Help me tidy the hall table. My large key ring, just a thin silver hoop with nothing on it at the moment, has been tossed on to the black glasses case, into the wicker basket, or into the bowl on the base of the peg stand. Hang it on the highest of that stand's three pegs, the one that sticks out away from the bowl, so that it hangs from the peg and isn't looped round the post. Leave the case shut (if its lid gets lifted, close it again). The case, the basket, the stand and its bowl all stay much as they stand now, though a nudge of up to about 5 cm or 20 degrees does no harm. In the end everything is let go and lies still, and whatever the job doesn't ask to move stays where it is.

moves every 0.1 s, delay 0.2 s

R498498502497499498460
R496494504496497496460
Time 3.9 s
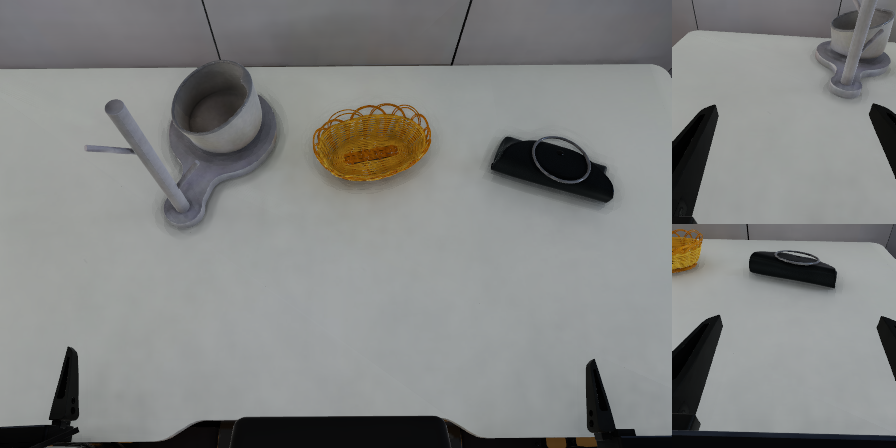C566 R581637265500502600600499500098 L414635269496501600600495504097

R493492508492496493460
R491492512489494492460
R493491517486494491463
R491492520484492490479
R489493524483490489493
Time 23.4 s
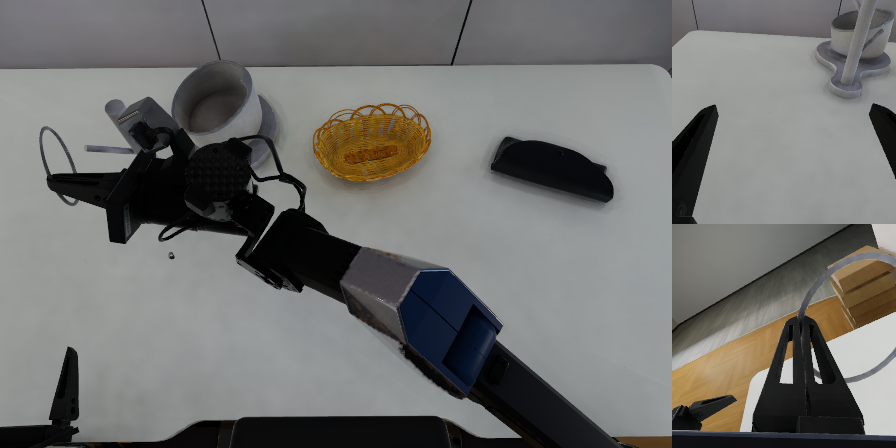C566 R425609307402485510501549587004 L414635269496501600600495504097

R516507512
R520512515
R520509514500501500496
R517508509
R513508506
R509508505
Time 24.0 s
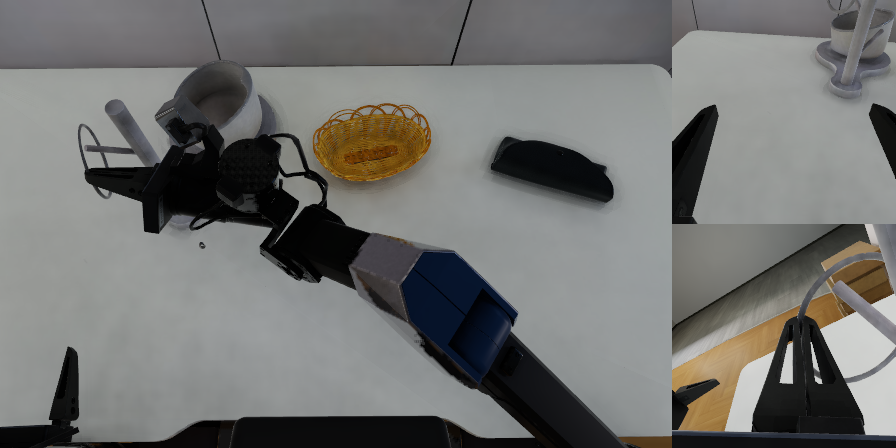C566 R432615312402486511502550587004 L414635269496501600600495504097

R507509503
R505508501
R504508501
R503508501
R502508500
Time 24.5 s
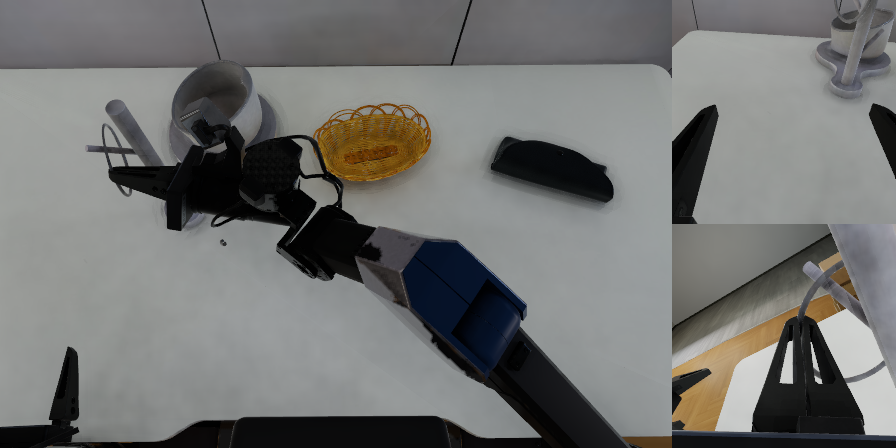C566 R436618315402485511502550587004 L414635269496501600600495504097

R502509500
R502509500
R501508500
R500506500
R500505499
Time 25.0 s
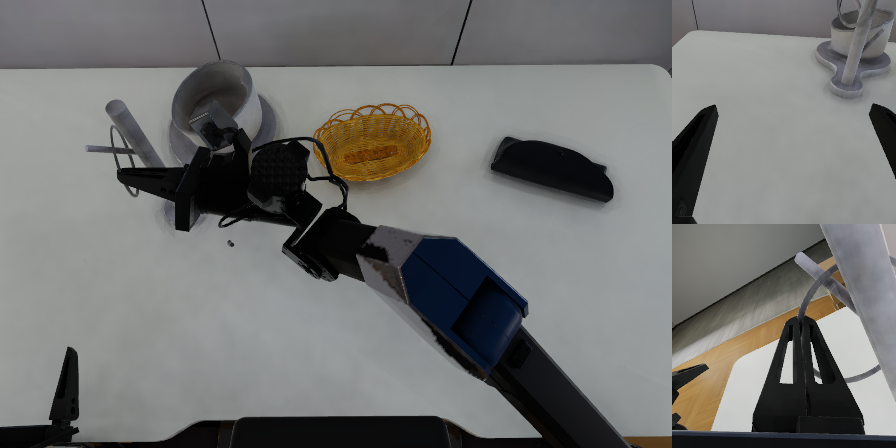C566 R437620315402484511502549587004 L414635269496501600600495504097

R499505499
R499505499
R499504498
R499504498
R499503499
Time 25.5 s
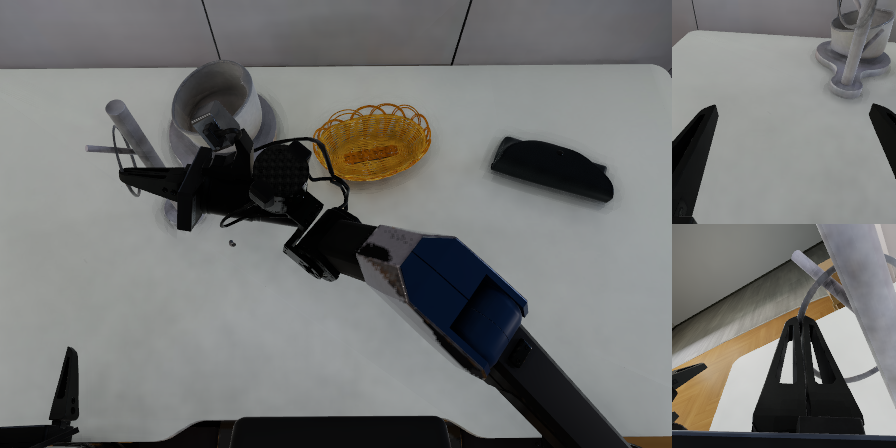C566 R437620315402484511502549587004 L414635269496501600600495504097

R500503500
R500503500
R499503499
R499502499
R499502499
R499502500
R499502499
R499502499
R499502499
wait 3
R500501500500500499522
R500501500500500499522
R502498499500500500516
R505491501
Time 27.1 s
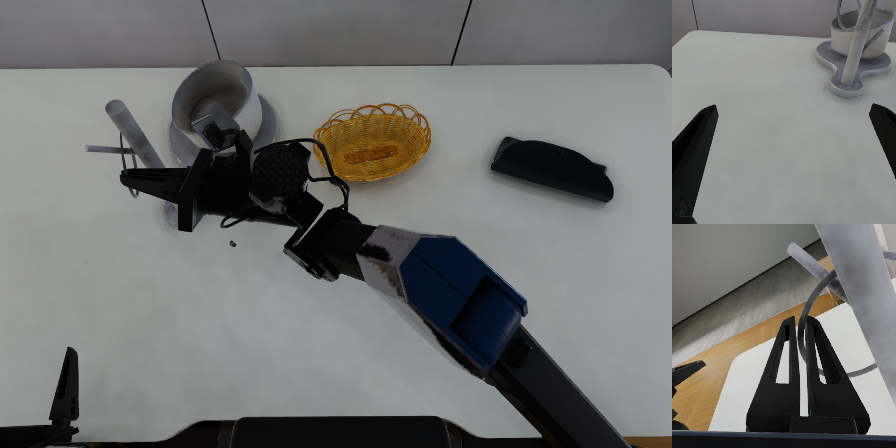C566 R437622315402486511502550586015 L414635269496501600600495504097

R510491501502501502500
R514491501502501502500
R520479501502501502500
R525466502502501503500
R530454502503501504500
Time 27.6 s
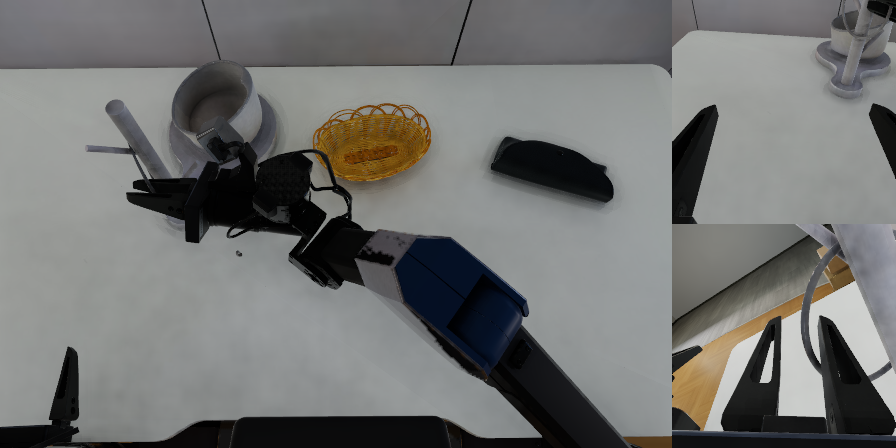C566 R439627313401489510503552585024 L414635269496501600600495504097

R532449501504501504500
R529453501503502504500
R525457500503502504500
R516470500503501503500
R510480501503501502500
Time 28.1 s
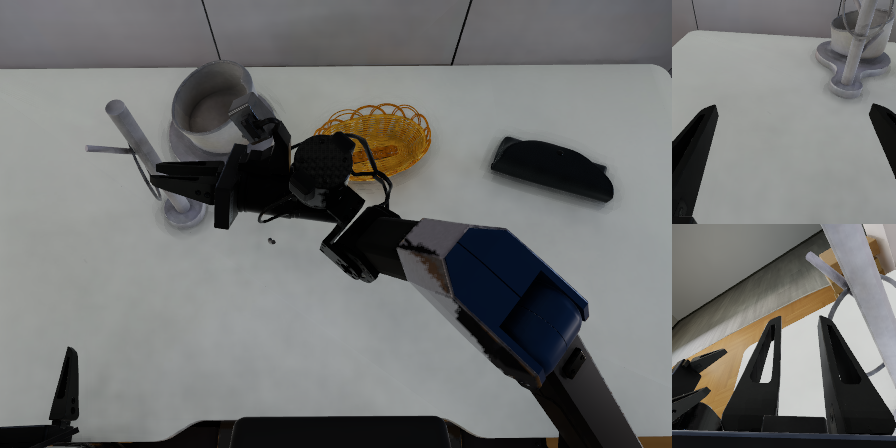C566 R449615313401488510503552586024 L414635269496501600600495504097

R506487502
R505490503
R504491503
R504491503
R503493502
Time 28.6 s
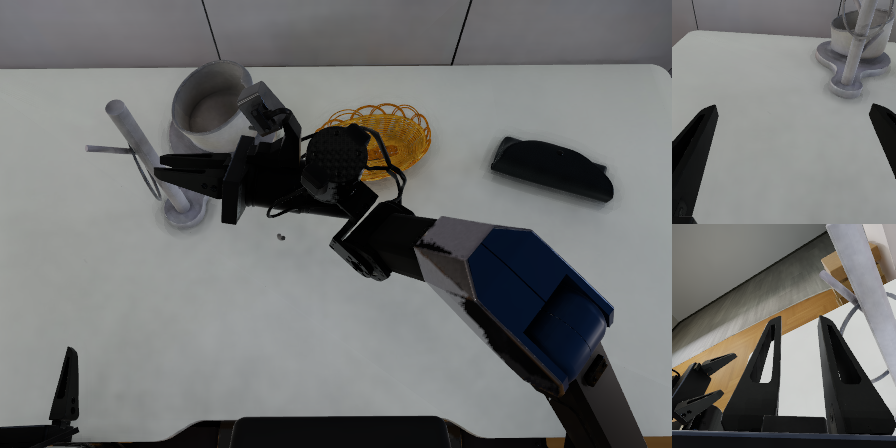C566 R452611313401487510502551586024 L414635269496501600600495504097

R502494501
R501496501
R501498501
hold
hold
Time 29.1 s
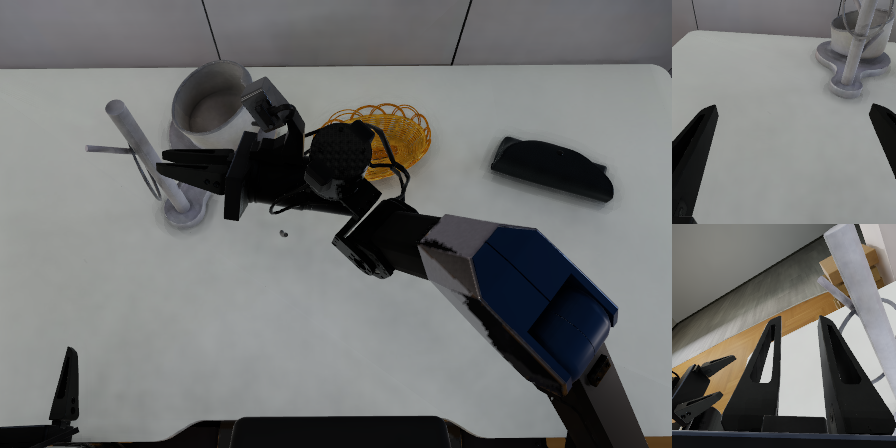C566 R453609313402486511503550586024 L414635269496501600600495504097

hold
hold
hold
hold
hold
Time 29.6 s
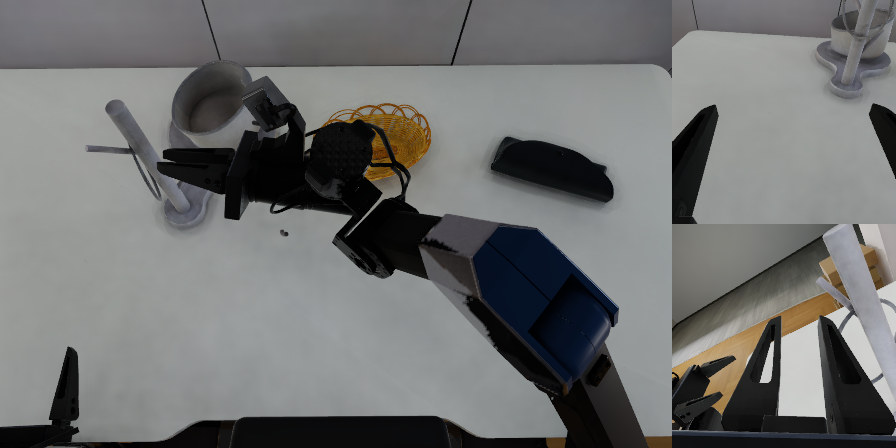C566 R453609313402486511503550586024 L414635269496501600600495504097

hold
hold
hold
hold
hold
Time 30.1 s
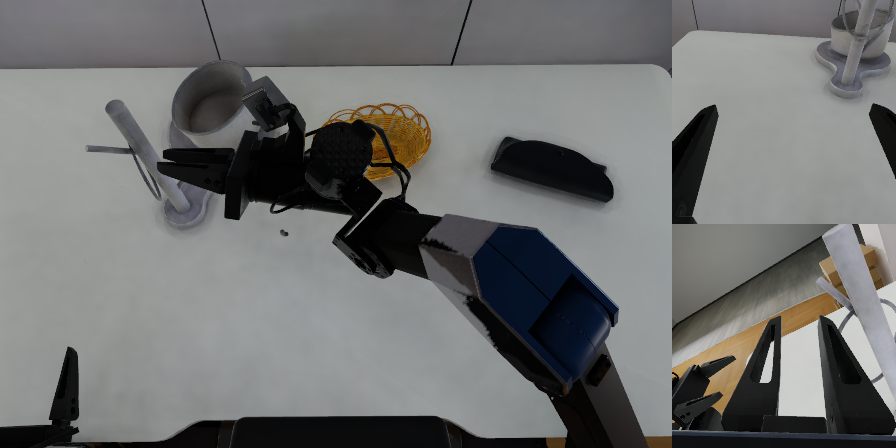C566 R453609313402486511503550586024 L414635269496501600600495504097

done
